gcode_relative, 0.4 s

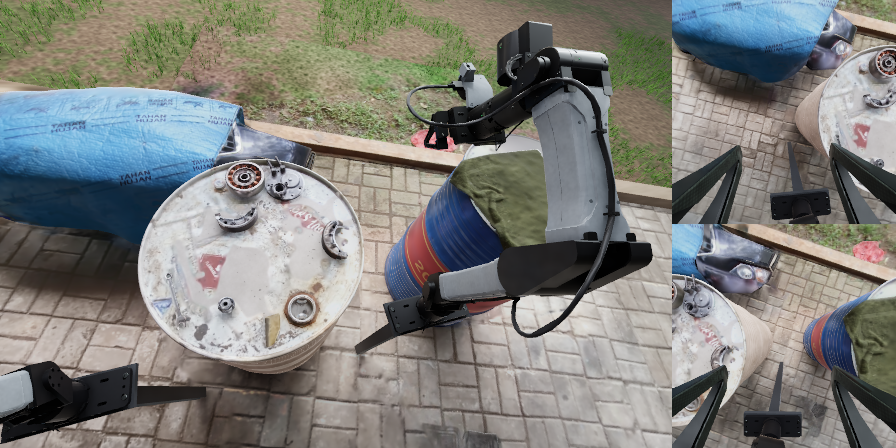R 279 -422 310, 45 2 -89, 0 -100 -3, 98. L 276 411 317, 48 -2 -88, -7 -100 -1, 81. Camera -84 -29 716, 45 -23 -86, -25 -96 12

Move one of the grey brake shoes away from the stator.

T2 G91 G1 X14.7 Y-82.6 Z-25.9 A3.0 B4.8 C-23.0 S80.1
